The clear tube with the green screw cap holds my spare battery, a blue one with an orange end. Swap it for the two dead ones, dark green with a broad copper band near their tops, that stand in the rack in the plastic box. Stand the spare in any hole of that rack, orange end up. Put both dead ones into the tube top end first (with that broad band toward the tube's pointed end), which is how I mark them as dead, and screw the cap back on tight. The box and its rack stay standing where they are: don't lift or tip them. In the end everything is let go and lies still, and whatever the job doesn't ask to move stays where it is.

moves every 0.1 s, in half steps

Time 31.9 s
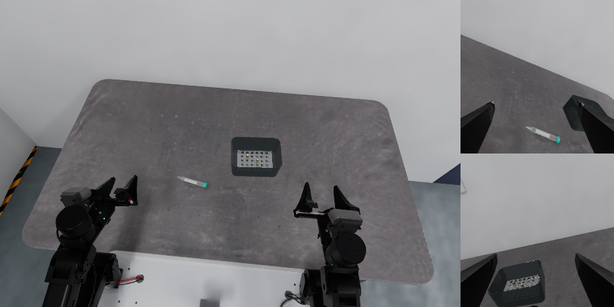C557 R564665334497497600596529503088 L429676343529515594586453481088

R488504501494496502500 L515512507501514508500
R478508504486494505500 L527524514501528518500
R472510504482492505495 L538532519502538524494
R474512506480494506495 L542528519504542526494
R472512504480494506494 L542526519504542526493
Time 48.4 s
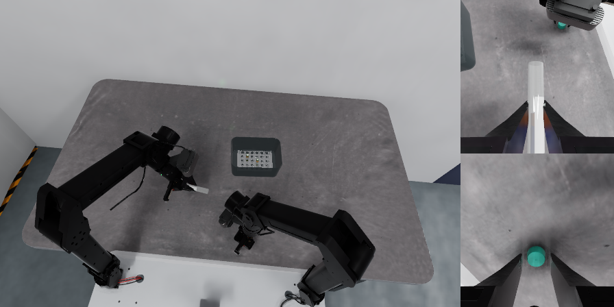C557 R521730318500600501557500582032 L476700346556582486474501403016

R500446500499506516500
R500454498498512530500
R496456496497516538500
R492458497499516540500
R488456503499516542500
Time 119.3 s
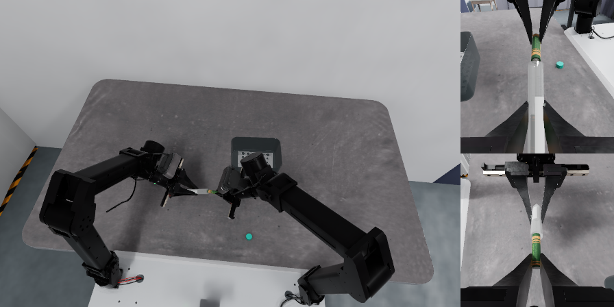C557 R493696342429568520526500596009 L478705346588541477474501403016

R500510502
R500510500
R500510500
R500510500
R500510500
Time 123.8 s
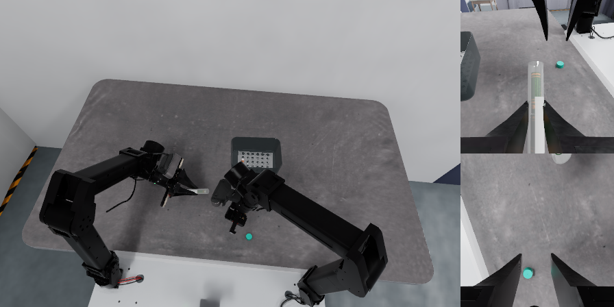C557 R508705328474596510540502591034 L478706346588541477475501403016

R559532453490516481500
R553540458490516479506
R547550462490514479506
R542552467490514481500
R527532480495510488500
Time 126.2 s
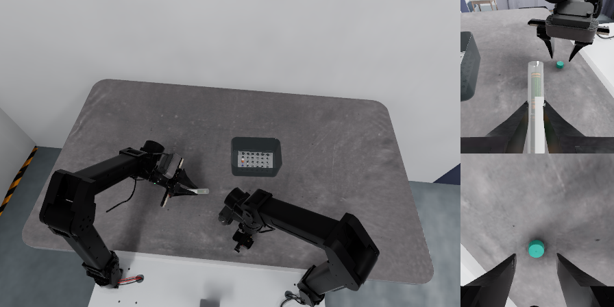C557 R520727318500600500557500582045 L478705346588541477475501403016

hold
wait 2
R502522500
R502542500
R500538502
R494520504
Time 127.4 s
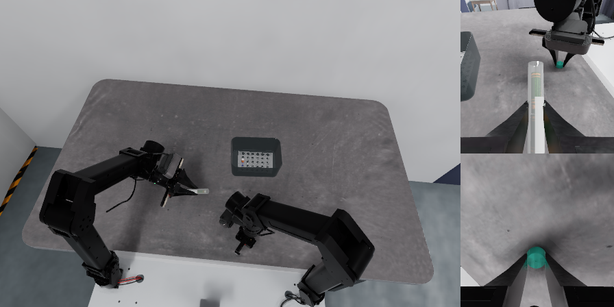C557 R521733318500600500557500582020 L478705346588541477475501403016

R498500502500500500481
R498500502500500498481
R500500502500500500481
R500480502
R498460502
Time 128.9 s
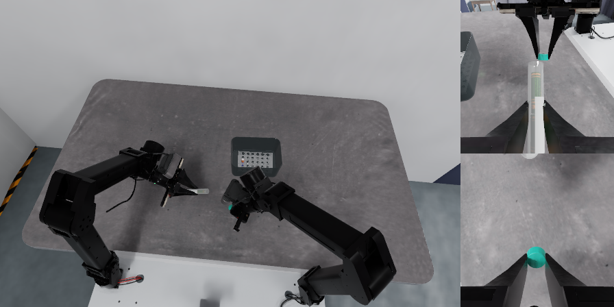C557 R505712336450585519542504591020 L478705346588541477475501403016

R445448536519482541490
R442446531521484541490
R440444523521484541490
R441446519521484541490
R451452514519484539490
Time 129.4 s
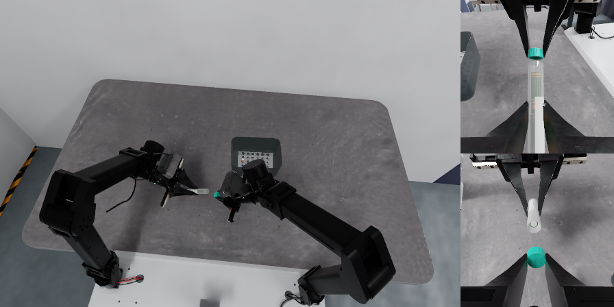C557 R493701342426563523530501595020 L478705346588541477475501403016

R459460509517486535490
R476476506510492523490
R488486505505496512490
R496494502
R498496500
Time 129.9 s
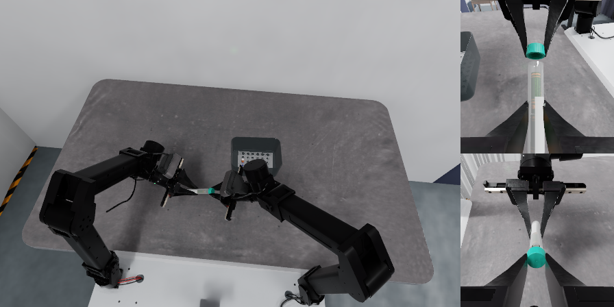C557 R489698343418552523527499596020 L478705346588541477475501403016

R498496500
R498496500
hold
hold
hold
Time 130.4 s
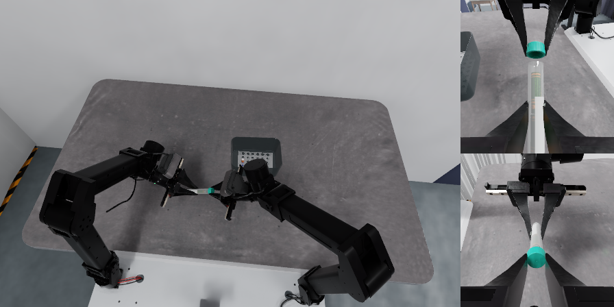C557 R489697343417551523526499597020 L478705346588541477475501403016

hold
R494506502
R490512505498500498490
R488512503
R488506503
R488502505
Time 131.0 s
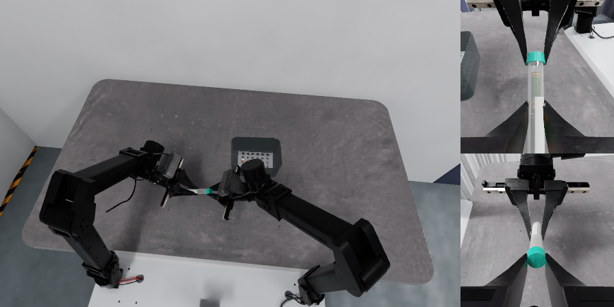C557 R487699344417552522525500597020 L478706346588541477475501403016

R488506505
R488508505
R488508505
R492504503478516506490
R494502498455530511490 L502496498
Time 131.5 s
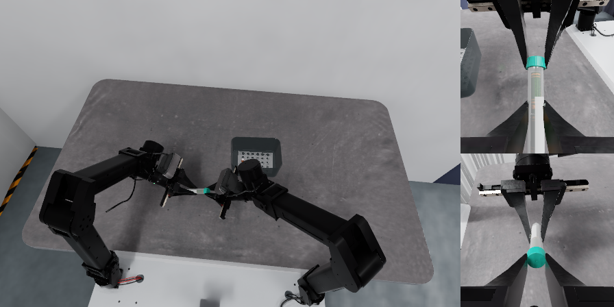C557 R485700345417552522531508595020 L477706346588543478475501403016

R494500498441538517490 L504494498
R496500498437540517490 L504494498
R496500498435540517490 L504494498
R496500500435540517490 L502496498
R498502500435542517490 L502496500
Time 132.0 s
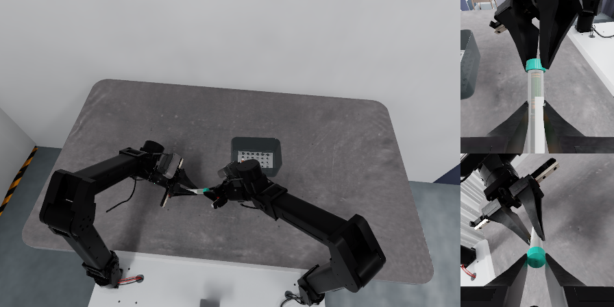C557 R485700344417552522550551570020 L477706346588542477475501403016

R498500502435542517490
R498500502419552520490
R498502502404560525490
R498502504394566528490
R498500504392568528490
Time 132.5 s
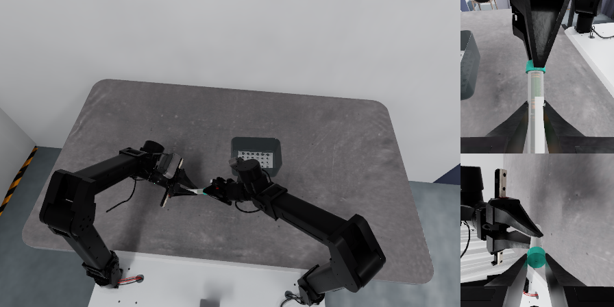C557 R484700344417551521550586492020 L477706346588542477475501403016

R500502504390570527490
R500502504390570527490
R500504506390570527490
R500504506388572527490
R502504506425548518490
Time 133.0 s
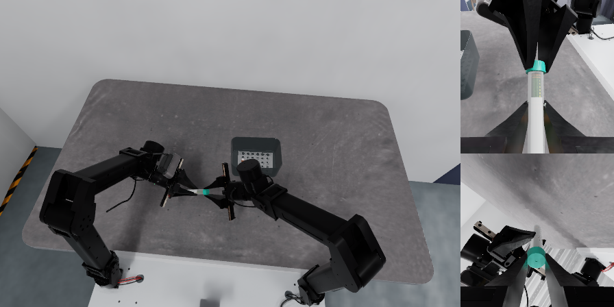C557 R484699344416551521510552415020 L477706346588541477475499403016

R502506504464526507490
R502506504490510501490
R502506504496506498490
R502506502
R502506502
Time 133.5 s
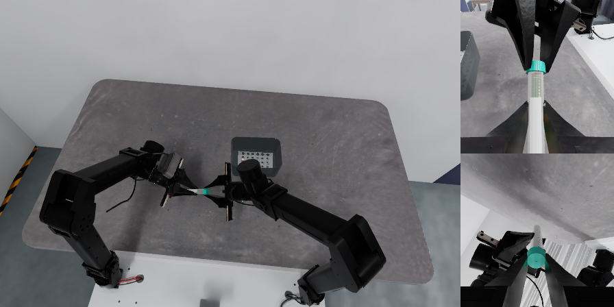C557 R484699344416550522503544410020 L477705346588541477475500403016

R502506502
R502506502
R500506502
R502506502
R502504502
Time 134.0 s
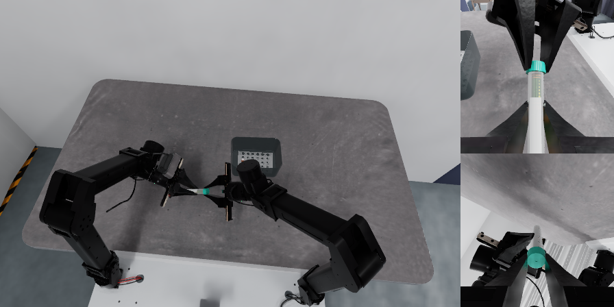C557 R484699344417551523502544410020 L477706346588542477475501403016

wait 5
R502502500500500498515
R502502500500500498515
R500502500500500498512
R494488496502494506500 L494512500501498508490
R494486496502494506500 L494514500499498508490
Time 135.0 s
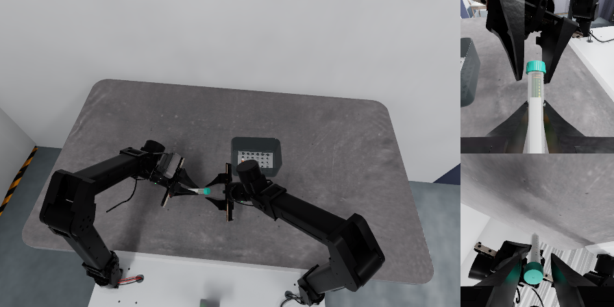C557 R485701345419554523502542409033 L478704346589539476473502404016

R494488496504496506500 L494512502498498506490
R496492498 L496508500
R512488495 L496506500
R525484490 L498504498
R539480489 L492516525503502514490
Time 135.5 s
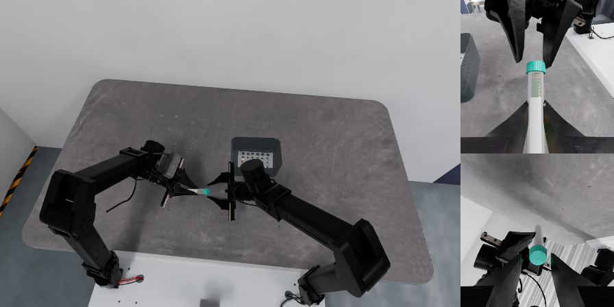C557 R487697344417551524501544410033 L478706346588542477474501403016

R543480487 L484528553508504523490
R535486487 L484526551510504523490
R535486485 L484526549508504523490
R543482485 L484530557510504525490
R537484487 L484526549508504521490
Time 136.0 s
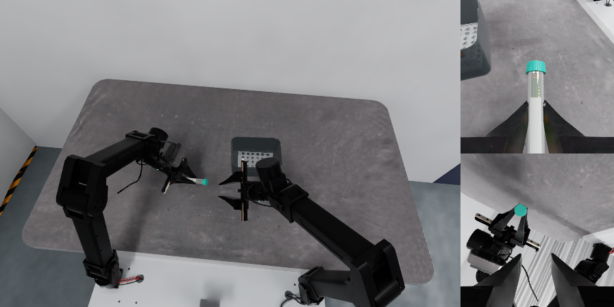C557 R495692342417551524501544410033 L475711359579558478472502404016

R529488488 L483536543508504523490
R527488488498498496500 L485546545508506527490
R521490492 L489542537508504523490
R510494495 L493552519508504523490
R502500496 L499564508510506525490
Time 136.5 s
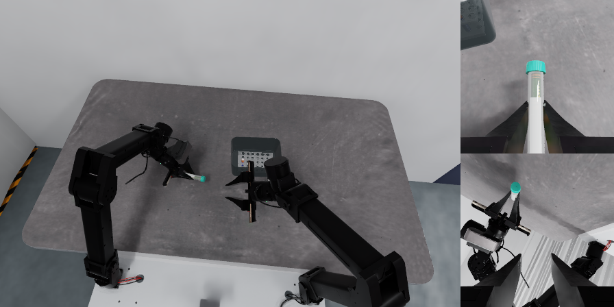C557 R500690340418552523502542409033 L471723368564574480469502405016

L500560506510504521490
L498542504505502512490
L500528504
L500520502
L500514500
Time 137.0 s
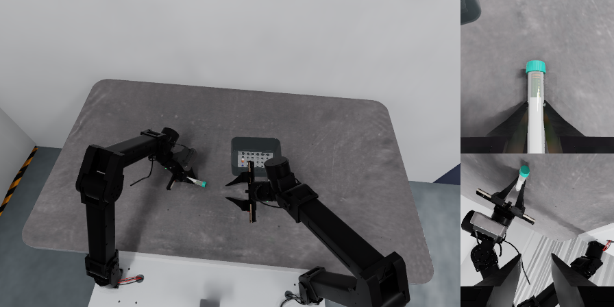C557 R501690340418552523502542409033 L472731368558580482467502406016

L502506500500500500519
L502504500500500500519
L500502500498500500516
L500502500
hold
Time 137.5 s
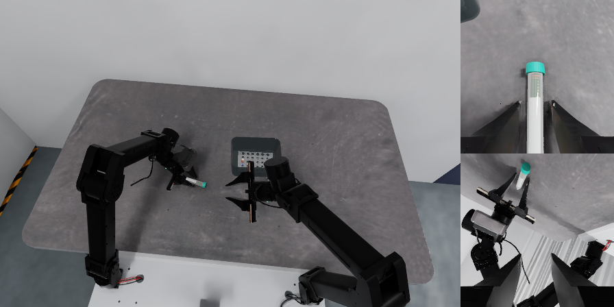C557 R500690340418552523502543410033 L472731368558580481467502406034

hold
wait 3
L500480498
L500460498
L500466500
L502466500
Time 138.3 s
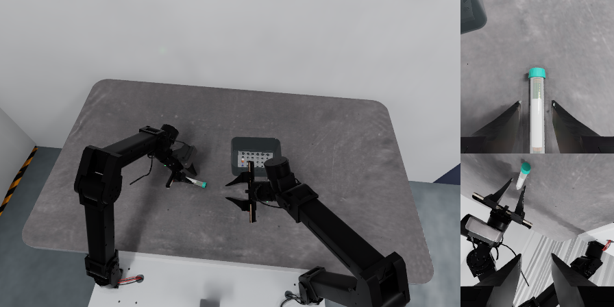C557 R500690340418552523502543410033 L472727368558580481467502406034

L500468496
L500464498
L500468500
L500476498
L502478498
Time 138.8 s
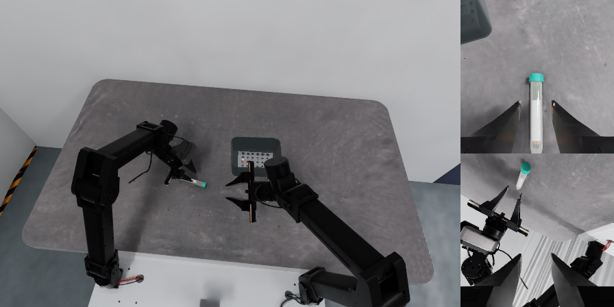C557 R500690340418552523502543410033 L471720368557580481467501406034

L502478498
L502480500
L500480500
L500484500
L500488498
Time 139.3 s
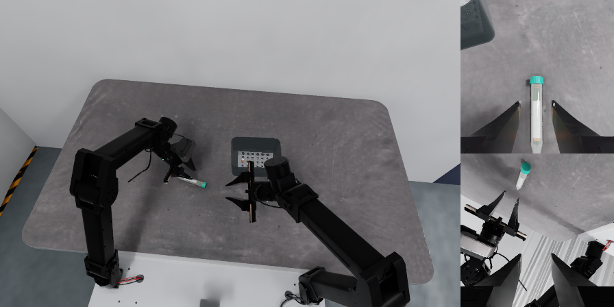C557 R500690340418552523502543410033 L471717368557580481467501406034

L502492498
L502494500
L502496500
L500496500
L502496500
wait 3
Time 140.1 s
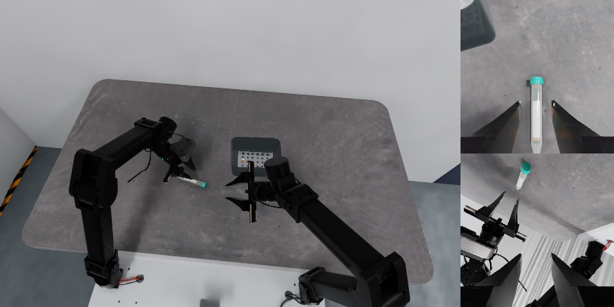C557 R500690340418552523502543410033 L471716368557580481467501406034

hold
hold
hold
hold
hold
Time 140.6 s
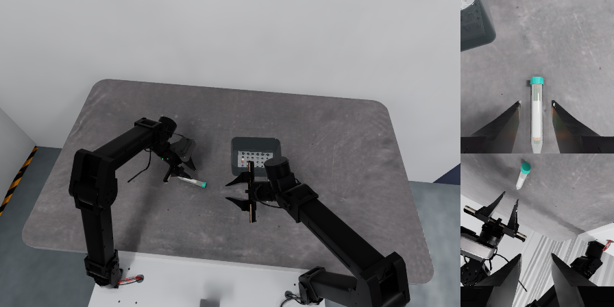C557 R500690340418552523502543410033 L471716368558580481467502406034

hold
hold
hold
hold
hold
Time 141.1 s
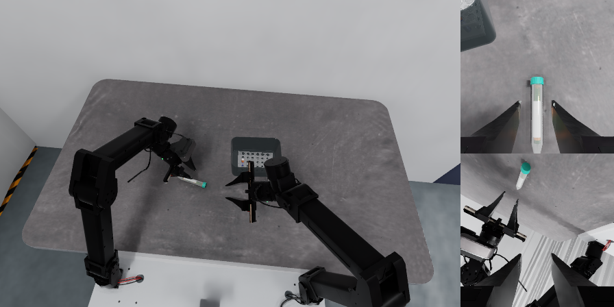C557 R500690340418552523502543410033 L471716368558580481467502406034

done
